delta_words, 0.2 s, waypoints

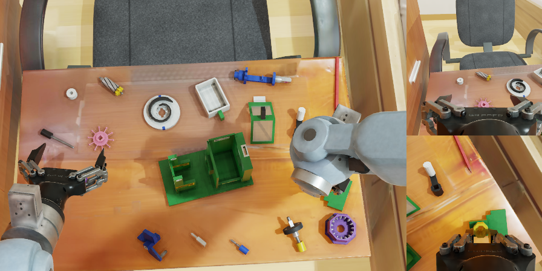R 223 1061 249, 17 98 6, 87 -12 -49, 26. L -227 968 294, 9 60 79, 99 -2 -10, 104. Camera 1099, 0 95 31, 100 0 0

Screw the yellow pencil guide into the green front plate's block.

R left 5 down 2 near 7 tipnear 1 open 14
